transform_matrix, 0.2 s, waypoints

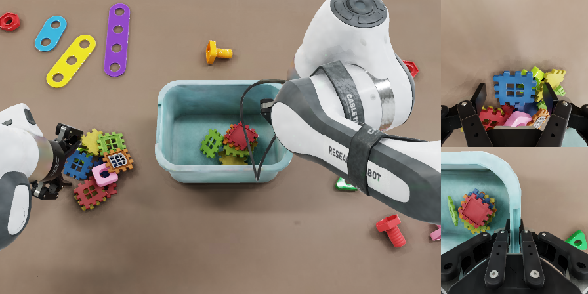R 507 -110 100, -1 12 -99, 6 -99 -12, 14. L 433 310 22, 29 -10 -95, 90 -31 31, 77. Camera 150 0 856, 38 2 -93, 6 -100 1
right matrix: 0.998 0.060 -0.013 0.507 0.061 -0.991 0.117 -0.110 -0.006 -0.117 -0.993 0.100; gripper: 0.014
left matrix: 0.330 0.899 0.289 0.433 0.944 -0.313 -0.105 0.310 -0.004 0.307 -0.952 0.022; gripper: 0.077

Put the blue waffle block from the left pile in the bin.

right matrix: 0.998 0.054 -0.015 0.507 0.055 -0.991 0.119 -0.110 -0.008 -0.120 -0.993 0.100; gripper: 0.000
left matrix: 0.332 0.903 0.272 0.434 0.943 -0.318 -0.094 0.310 0.002 0.288 -0.958 0.024; gripper: 0.066
